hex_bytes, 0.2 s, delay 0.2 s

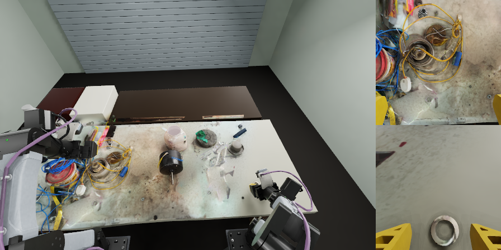R 336 811 330, -15 67 73, 95 -10 29, 49. L -419 531 346, -3 88 47, 100 2 4, 93. Camera 847, -1 75 67, 100 1 0

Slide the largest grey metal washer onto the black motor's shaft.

7E880982081F7E48367CC800800800800800800000
